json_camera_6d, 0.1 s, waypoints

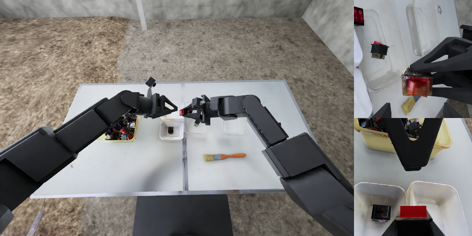R 35 -21 567, -85 8 52, 5 -97 23, 23. L -20 -30 539, 83 11 54, 55 -19 -81, 41. Base. Camera 640, -1 -49 -87
{"right": {"position": [0.035, -0.021, 0.567], "rotation": [-0.519, -0.220, -0.826, 0.049, -0.973, 0.228], "gripper": 0.023}, "left": {"position": [-0.020, -0.030, 0.539], "rotation": [-0.009, -0.975, 0.220, 0.551, -0.188, -0.813], "gripper": 0.041}, "base": [0.000, 0.000, 0.000]}

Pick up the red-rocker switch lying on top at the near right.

{"right": {"position": [0.039, -0.020, 0.569], "rotation": [-0.534, -0.222, -0.816, 0.047, -0.971, 0.233], "gripper": 0.019}, "left": {"position": [-0.042, -0.029, 0.533], "rotation": [-0.004, -0.977, 0.215, 0.535, -0.184, -0.825], "gripper": 0.042}, "base": [0.000, 0.000, 0.000]}
